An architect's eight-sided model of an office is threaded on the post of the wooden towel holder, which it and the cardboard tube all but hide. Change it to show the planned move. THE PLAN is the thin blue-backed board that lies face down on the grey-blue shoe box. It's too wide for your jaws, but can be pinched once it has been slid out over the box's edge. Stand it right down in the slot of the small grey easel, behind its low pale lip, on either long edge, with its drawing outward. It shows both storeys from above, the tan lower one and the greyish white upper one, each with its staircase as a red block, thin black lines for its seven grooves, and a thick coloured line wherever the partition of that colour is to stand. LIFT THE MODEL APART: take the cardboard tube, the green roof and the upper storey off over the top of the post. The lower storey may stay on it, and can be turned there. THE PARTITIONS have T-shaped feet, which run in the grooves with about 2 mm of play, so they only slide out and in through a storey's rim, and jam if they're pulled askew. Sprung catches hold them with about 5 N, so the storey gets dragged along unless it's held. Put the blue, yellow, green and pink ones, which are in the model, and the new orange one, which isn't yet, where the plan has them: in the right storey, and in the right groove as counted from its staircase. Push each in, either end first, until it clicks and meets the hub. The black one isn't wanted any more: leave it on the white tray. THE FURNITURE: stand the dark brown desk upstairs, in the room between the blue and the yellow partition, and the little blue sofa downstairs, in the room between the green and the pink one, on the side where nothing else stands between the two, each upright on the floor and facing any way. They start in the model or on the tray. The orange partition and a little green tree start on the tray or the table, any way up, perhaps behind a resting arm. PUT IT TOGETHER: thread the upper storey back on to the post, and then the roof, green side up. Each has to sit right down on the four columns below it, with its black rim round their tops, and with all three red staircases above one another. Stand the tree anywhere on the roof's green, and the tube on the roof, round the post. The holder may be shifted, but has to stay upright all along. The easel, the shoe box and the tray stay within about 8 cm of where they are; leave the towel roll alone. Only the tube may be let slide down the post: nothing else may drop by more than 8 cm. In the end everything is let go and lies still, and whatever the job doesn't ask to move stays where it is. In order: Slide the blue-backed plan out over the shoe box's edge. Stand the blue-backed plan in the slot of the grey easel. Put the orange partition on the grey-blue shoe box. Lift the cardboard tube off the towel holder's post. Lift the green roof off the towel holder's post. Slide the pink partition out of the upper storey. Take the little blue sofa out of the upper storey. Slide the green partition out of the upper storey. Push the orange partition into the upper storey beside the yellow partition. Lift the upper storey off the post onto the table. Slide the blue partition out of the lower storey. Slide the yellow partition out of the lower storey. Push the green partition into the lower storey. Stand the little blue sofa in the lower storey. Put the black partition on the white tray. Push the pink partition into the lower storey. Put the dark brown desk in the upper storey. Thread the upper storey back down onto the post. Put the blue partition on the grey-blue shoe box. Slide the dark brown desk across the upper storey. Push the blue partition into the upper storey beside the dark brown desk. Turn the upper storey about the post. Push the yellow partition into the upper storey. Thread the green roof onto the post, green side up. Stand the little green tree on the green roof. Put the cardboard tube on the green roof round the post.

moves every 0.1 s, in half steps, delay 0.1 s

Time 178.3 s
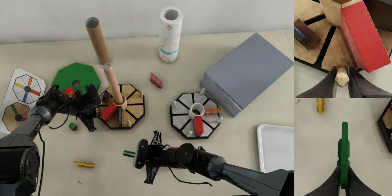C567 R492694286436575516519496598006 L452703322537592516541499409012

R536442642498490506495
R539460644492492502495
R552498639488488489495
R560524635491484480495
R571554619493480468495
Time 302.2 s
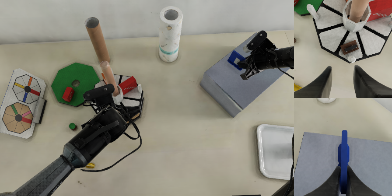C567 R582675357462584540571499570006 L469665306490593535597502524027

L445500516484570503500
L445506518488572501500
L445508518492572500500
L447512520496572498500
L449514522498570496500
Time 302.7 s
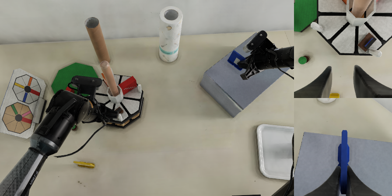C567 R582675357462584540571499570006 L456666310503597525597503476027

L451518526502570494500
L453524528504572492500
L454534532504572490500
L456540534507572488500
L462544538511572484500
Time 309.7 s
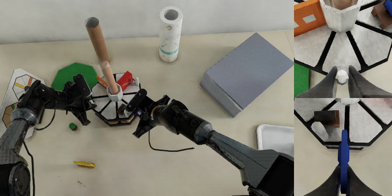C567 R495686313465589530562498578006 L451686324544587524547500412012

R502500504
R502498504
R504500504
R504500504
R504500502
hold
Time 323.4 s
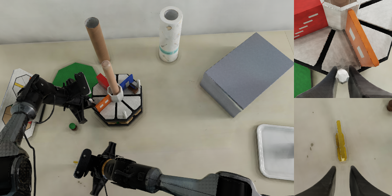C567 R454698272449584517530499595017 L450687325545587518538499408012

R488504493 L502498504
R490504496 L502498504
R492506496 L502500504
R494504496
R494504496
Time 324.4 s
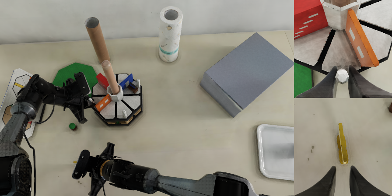C567 R453698272449584517530499595017 L450687326545587519539500408012

R496510502500494500500
R492518506500488500500
R484534509500482500500
R477548513500480500500
R473552517500488500500
R475560515498494498500
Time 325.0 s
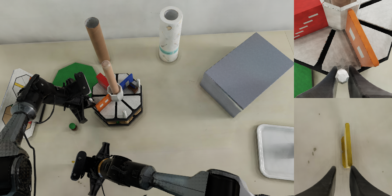C567 R448704272446583512518498598017 L450687326545587519539500408012

R481550511
R483532511
R492508510500502502483
R500494508500502502483
R504492508
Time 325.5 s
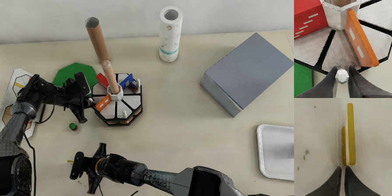C567 R445711273447584510517499598000 L450687326545587519539500408012

R504494506
R504486506
R504478506
R504460506
R506444506
R506444506
R506450506
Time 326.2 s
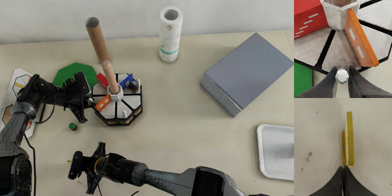C567 R445706273447584510517499598000 L450687326545587519539500408012

R506468506
R508482506
R508490506
R508490508
R508490506
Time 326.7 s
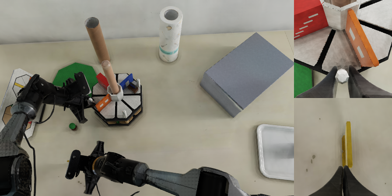C567 R445703273447584510518499598000 L450687326545587519539500408012

R508490506
R506492506
R504496506
R504498504
hold
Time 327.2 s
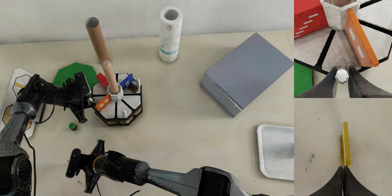C567 R446702274447584511518499598000 L450687326545587519539500408012

hold
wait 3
R504498498
R510496498
R516488501500496500527
R520484503500492500527
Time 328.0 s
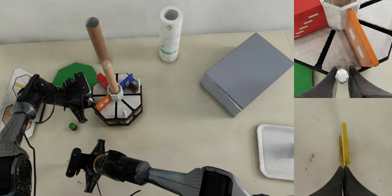C567 R447700274447584511518499598010 L450687326545587519539500408012

R518484507500490500517
R512488507498490500500
R508496502498494498500
R506502498
R502502496
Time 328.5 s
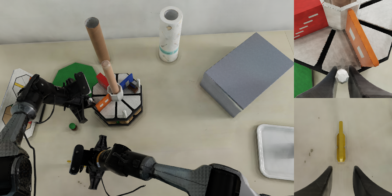C567 R449697275446584508512498599026 L450687326545587519539500408012

R500500496
R498500496
R498500496
R498500496
hold
R494508498498498502500
R488516499
R476532501500496500500
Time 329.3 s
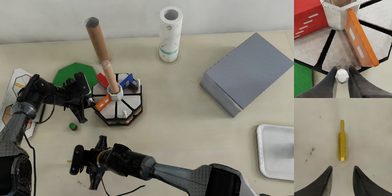C567 R449697274446584507512500599026 L450687326545587519539500408012

R468550507500496500500
R466558506
R466558504
R468548505
R468540505
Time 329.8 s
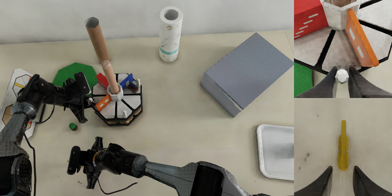C567 R444707276447585505510500600026 L450687326545587519539500408012

R474530503
R480522503
R490512500502500502474
R494502498502500502474
R496502498502500502488
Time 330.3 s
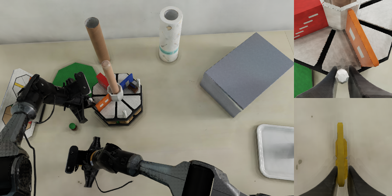C567 R441710277447585505510500600006 L450687326545587519539500408012

R496502498502500502495
R496494498502500502495
R496486498502500502495
R496470498
R498454498
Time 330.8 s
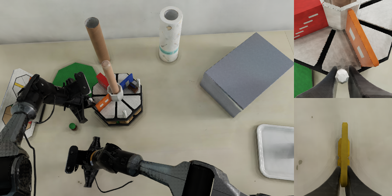C567 R441709276447584505510500600006 L450687326545587519539500408012

R498452496
R496456498
R496472500
R496486500
R496494500
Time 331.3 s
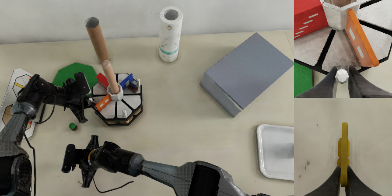C567 R441702276446584505510500600006 L450687326545587519539500408012

R496494500
R496496500
R496496500
R496496498
R496496498
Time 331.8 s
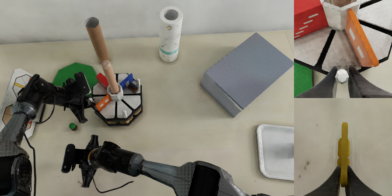C567 R441702276446584506510500600006 L450687326545587519539500408012

R498498498
hold
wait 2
R516494507498506498495
R533490514498510496495
R575480525494520490495
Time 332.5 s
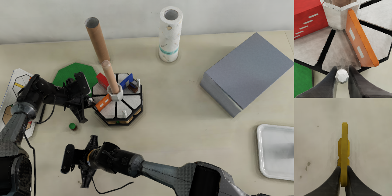C567 R442700276446584506511500599006 L450687326545587519539500408012

R607476533493528484495
R630472546491536482495
R642468551491540482495
R644470553491542486495
R644472555493542486495
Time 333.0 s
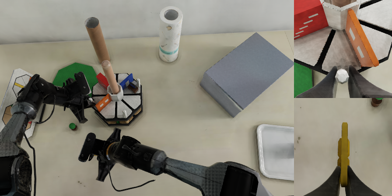C567 R465691283456589514534502594006 L450687326545587519539500408012

R641476561494544490495
R639478566496546492495
R631480574500546494495
R624482580504546496495
R599488567504536496495
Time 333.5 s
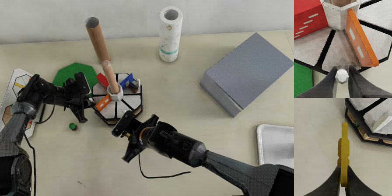C567 R491683297465590526561501579006 L450687326545587519539500408012

R576494554504528498495
R540504534502516498495
R517510521500508498495
R499514518
R489516524
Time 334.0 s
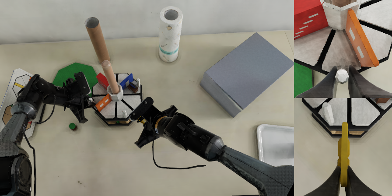C567 R499681304468589532570499572006 L450687326545587519539500408012

R487516525
R489516524
R497516516
R502516510
R504514508
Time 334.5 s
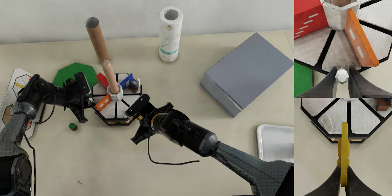C567 R496682307468589533570499571006 L450687326545587519539500408012

R504514506
R504514506
R506514506
R504512506
R502506504
hold
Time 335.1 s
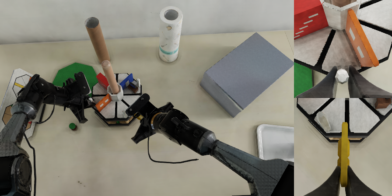C567 R497683307469590532571499571006 L450687326545587519539500408012

hold
hold
R500504504500498500509
R502506508
R497512514500496498500
R493516518
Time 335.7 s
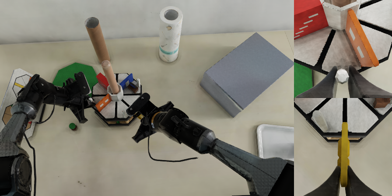C567 R498684309470590532570498571006 L450687326545587519539500408012

R489516514
R490514510
R492506504
R492500502
R494498500
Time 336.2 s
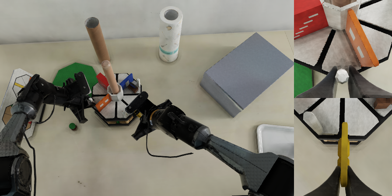C567 R497687311471590532569497572006 L450687326545587519539500408012

R494498500
R496498500
R496498498
R496500500
hold
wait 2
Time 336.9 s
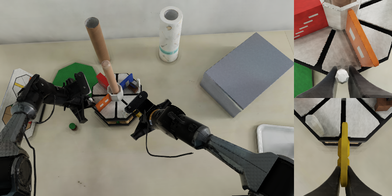C567 R496687311470590532569498572006 L450687326545587519539500408012

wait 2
R500504500
R498508500
R498512500
R500512500
R500512500
R500510500
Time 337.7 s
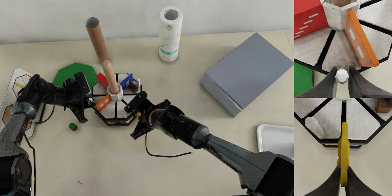C567 R495687312469589532569498572006 L450687326545587519539500408012

R498510502
R492508510
R483506515
R479506521
R479504523
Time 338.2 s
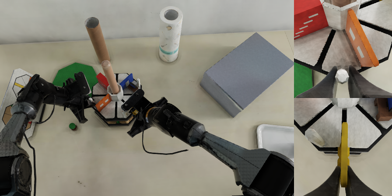C567 R492688315468589533569498572006 L450687326545587519539500408012

R477504525
R473502527
R473502529
R467502531 L502500496
R467502527 L506500492
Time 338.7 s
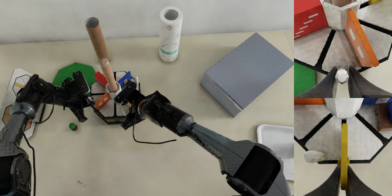C567 R486688321470590531569498572006 L449687327544587522542501409012

R473502519 L508500492500506500490
R488502507 L506500492
R494502502 L506500492
L506500492
L502500494
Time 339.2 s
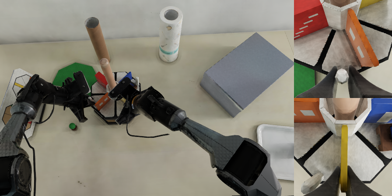C567 R483688323469590532569498572006 L450687327544587521541501409012

L502500494
L502500496
L502500496
L502500496
hold
hold
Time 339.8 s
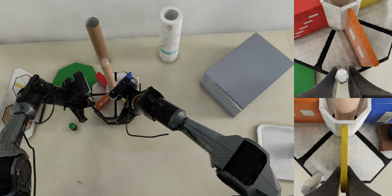C567 R483688323470590531569498572006 L450687327544587521541501409012

R500500498500500500514
R500500498500500500511
hold
L492498508
L490498510500492500490
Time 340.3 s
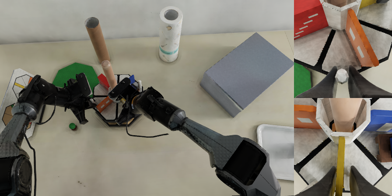C567 R483689323470590531569498572017 L451687325545587519537501407012

L492498508500492500490
R504488496 L492498508500494500490
R506480492 L492498508
R517454485 L494498508
R527432475 L496500506
R553422480500504500500 L500500500500486500490
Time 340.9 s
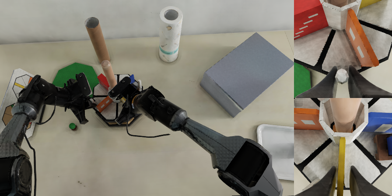C567 R484683322469589532569498572017 L451687325546587519538500408012

R573422487502508502500 L504500492502478500490
R606434509504518506500 L515502477502456500490
R631444526506526508500 L524502467502440498490
R647452531510530510500 L534502465500430496490
R649452529511532513500 L536502468502428496490
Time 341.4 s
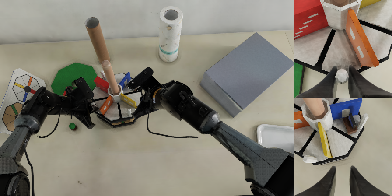C567 R505669324469586540578499562017 L454687320538587531564500423012

R649456517515532513500 L535500476502434498490
R650460507515532513500 L531500479502442498490
R650468493518534511500 L529498483502452498490
R653476485518534511500 L527500485502458500490
R651484473520536511500 L525500489502462498490
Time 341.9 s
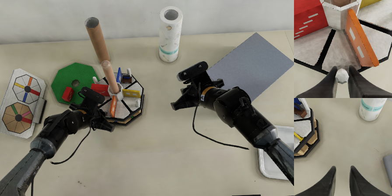C567 R536661325474579556591500542017 L461687315523587544589499454012

R652490465520536509500 L525500489502464498490
R644498451522538509500 L524500491502464498490
R641506440524540507500 L526500491502464498490
R633516432524540507500 L528500493502462498490
R627524428524542505500 L530500495502462500490
